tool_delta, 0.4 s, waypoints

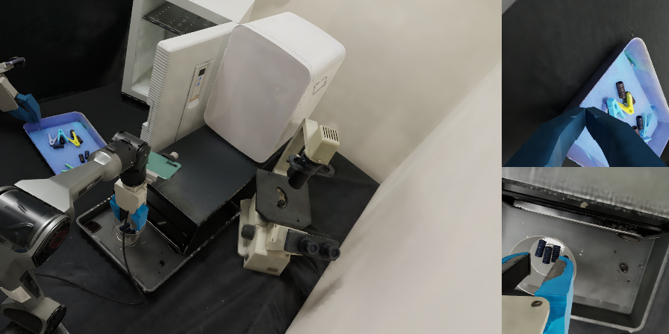R -41 825 540, 7 99 16, 92 0 -40, 35. L -404 852 858, 57 81 14, 81 -59 5, 0. Camera 900, 25 67 70, 94 -35 0

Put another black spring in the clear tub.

R520437458503513475499 L500496501502501500500
